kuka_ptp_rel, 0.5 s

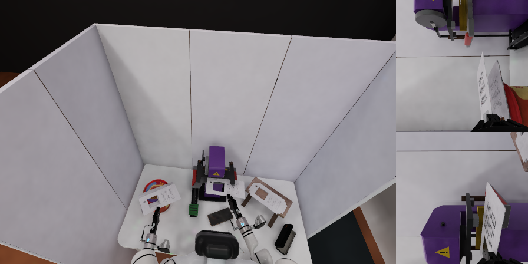R joints -23 119 -122 -98 -14 -17 109, 402 -97 259, 91 41 0, 0 0 -100, 2. L joints 38 -111 118 83 -12 45 85, 324 301 211, 100 -3 0, 0 0 -100, 2. Camera -96 63 1319, 68 3 -73, 6 -100 1

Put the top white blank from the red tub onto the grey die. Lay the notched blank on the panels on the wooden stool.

R: PTP_REL {A1 -18.14, A2 5.92, A3 5.59, A4 -3.22, A5 1.20, A6 -6.06, A7 -4.80}
R: GRIP(0.0)
L: PTP_REL {A1 -0.06, A2 -2.18, A3 8.96, A4 16.18, A5 5.13, A6 -15.48, A7 4.56}
L: GRIP(0.0)
